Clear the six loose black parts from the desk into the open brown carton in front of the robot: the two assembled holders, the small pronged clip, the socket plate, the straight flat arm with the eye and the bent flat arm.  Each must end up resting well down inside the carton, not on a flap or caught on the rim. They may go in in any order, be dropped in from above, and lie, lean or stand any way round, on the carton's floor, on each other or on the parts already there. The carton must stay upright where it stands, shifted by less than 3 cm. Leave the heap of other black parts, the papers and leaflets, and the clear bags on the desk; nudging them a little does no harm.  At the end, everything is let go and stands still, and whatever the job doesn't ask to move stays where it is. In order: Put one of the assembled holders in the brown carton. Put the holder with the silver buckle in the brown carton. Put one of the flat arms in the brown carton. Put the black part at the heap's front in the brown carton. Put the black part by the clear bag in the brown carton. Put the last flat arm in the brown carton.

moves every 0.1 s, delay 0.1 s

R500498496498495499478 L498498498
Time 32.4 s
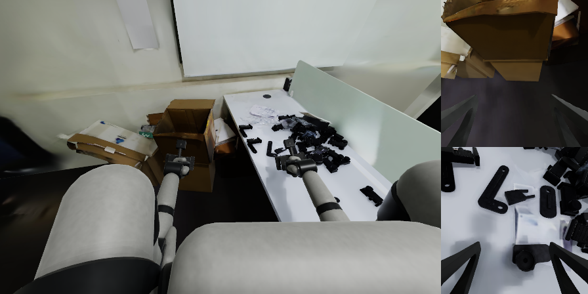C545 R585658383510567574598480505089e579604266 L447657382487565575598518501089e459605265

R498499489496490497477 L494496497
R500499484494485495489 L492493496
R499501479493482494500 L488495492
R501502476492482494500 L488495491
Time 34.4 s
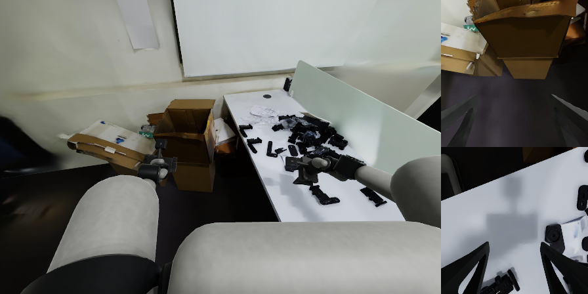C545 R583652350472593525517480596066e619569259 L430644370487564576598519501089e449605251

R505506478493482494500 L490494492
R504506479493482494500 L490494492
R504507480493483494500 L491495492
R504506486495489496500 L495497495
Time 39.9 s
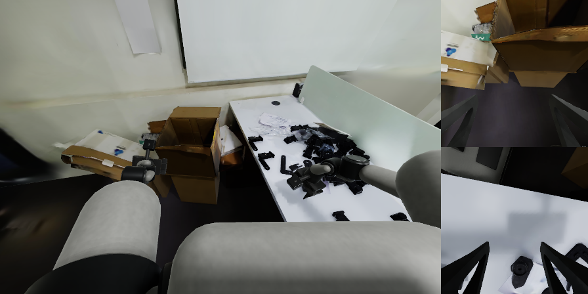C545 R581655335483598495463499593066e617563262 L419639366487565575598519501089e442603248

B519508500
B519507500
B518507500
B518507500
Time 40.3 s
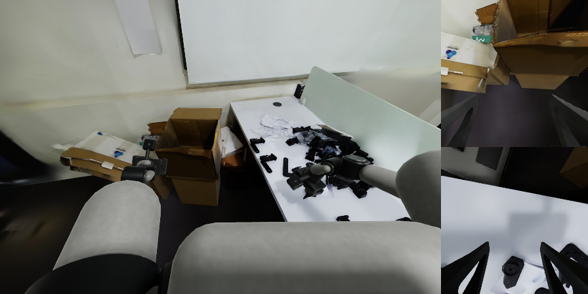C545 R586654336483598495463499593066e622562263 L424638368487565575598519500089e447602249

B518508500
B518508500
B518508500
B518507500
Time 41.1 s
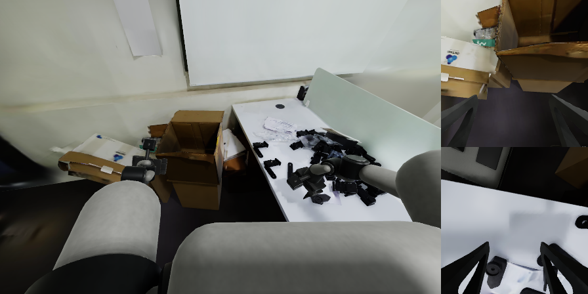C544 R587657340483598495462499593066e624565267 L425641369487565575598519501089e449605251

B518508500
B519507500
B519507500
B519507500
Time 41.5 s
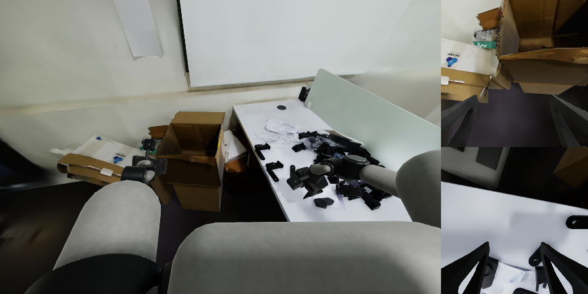C545 R583657337483598495463499593066e619565263 L421641367487565575598519501089e444605249

B518508500
B518508500
B518508500
B518507500
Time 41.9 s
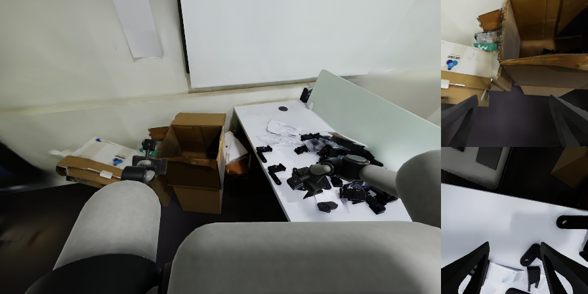C545 R583652335483598495464499593066e618560261 L421636367488565575598519500089e443600249

B518507500
B518507500
B518508500
B518508500
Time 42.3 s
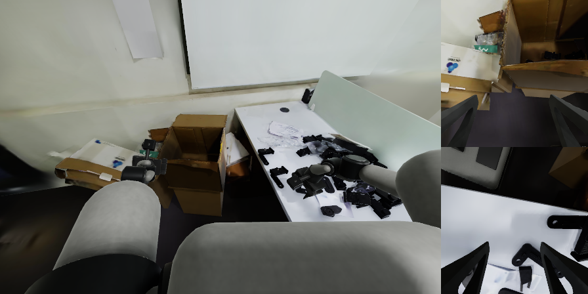C545 R583657335483598495464499593066e618565261 L421641367488565575598519500089e443605248

B518508500
B518507500
B518507500
B518507500
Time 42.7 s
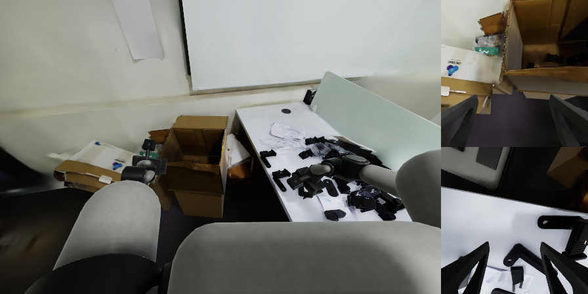C545 R582654337483598495463499593066e618563264 L420638368487565575598519501089e443603250

B519508500
B519508500
B519508500
B518507500
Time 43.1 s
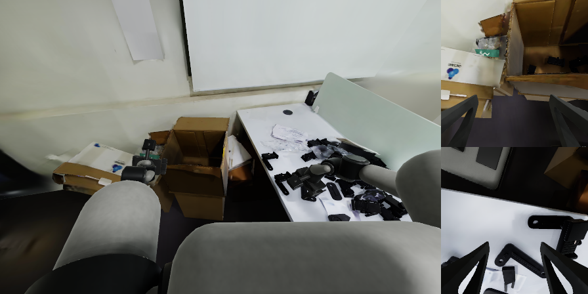C544 R582657337483598495463499593066e619565263 L421641367487565575598519500089e444605249

B518507500
B518507500
B518508500
B518508500
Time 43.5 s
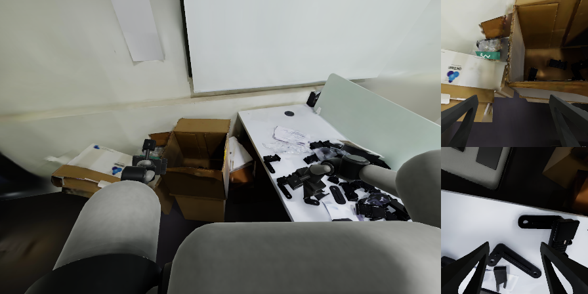C545 R579655340483598495463499593066e615564266 L418639371487565575598519500089e440603252

B518508500
B518507500
B518507500
B518507500
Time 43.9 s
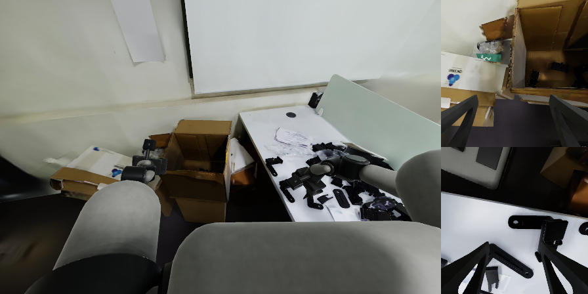C545 R581657335483598495463499593066e618565262 L419641365487565575598519501089e443605247

B518508500
B518508500
B518508500
B518507500
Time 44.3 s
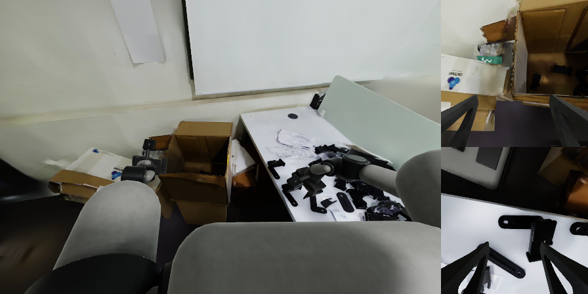C545 R584658339483598494462499593066e621566266 L422642369486565575598519501089e446606250

B519507500
B519507500
B519508500
B518508500
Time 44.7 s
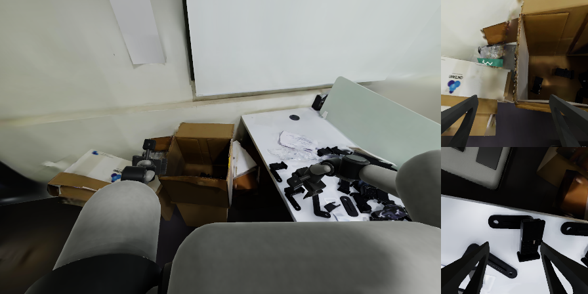C545 R583657338483598495463499593066e619565265 L421641369487565575598519500089e444605250

B518508500
B518507500
B518507500
B518507500
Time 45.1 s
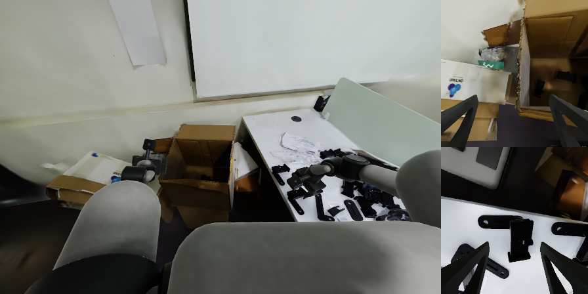C545 R583656338483598494462499593066e620564265 L421640368486565575598519501089e445604249

B514506500
B509504500
B505502500
hold
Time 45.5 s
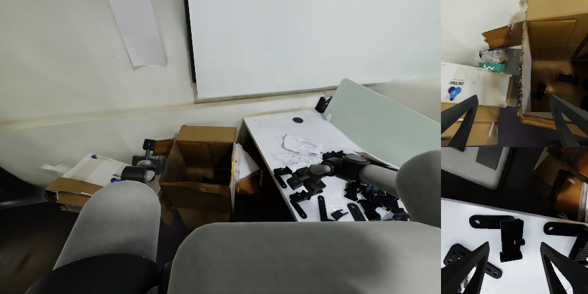C545 R585658340483598495463499593066e621567266 L423642370487565575598519501089e447607251

hold
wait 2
R501508498
R502518495
R501527495
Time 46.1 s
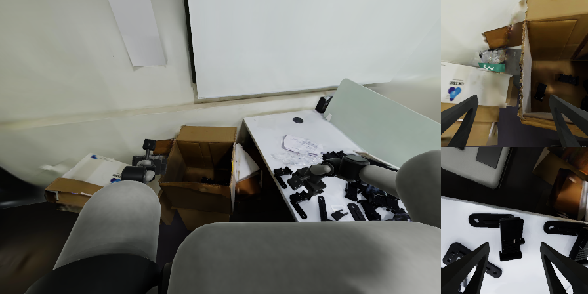C545 R586660339484599494463499593066e621568266 L423642370487565575598519501089e447607251

R496531496
R494528498
R495523499
R496514501501499501463
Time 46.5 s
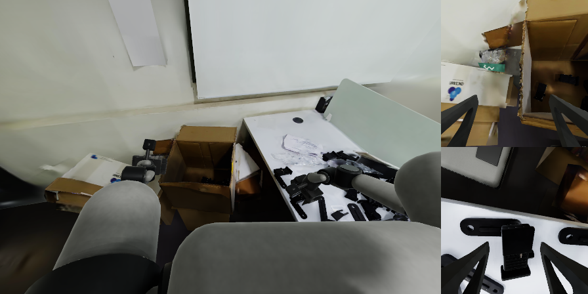C545 R587671338485599494463500593066e618574266 L423642370487565575598519501089e447607251

R496508501501499501463
R496504501501500501477
R498503500500500501483
R498494500500500501483
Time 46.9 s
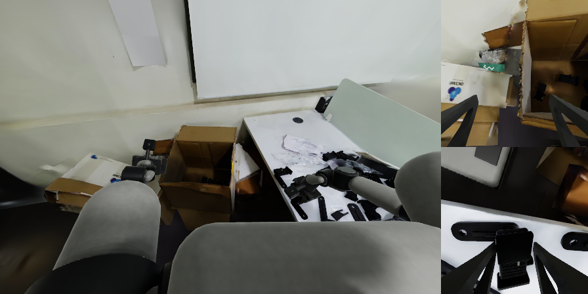C545 R587673338484599494462500593047e617576267 L423642370487565575598519501089e447607251

R498486500500500501483
R497476501
R500471502
R496469505
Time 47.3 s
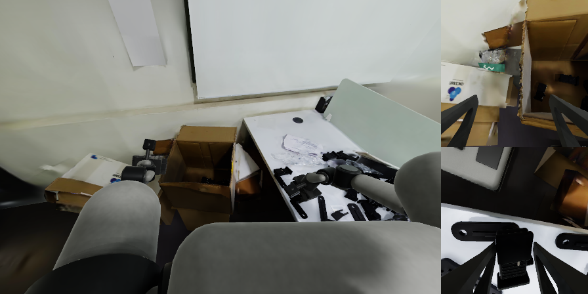C545 R585668337482598494462499592047e619573266 L423642370487565575598519501089e447607251

R492471507
R494482505
R498494502
hold
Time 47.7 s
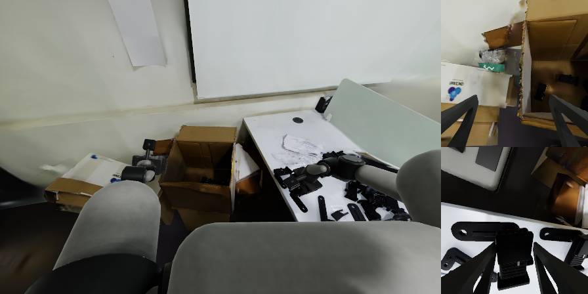C545 R582659340483598495461498592047e621568267 L423642370487565575598519501089e447607251

hold
hold
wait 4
R492496505501504502490
R484493510502508504490
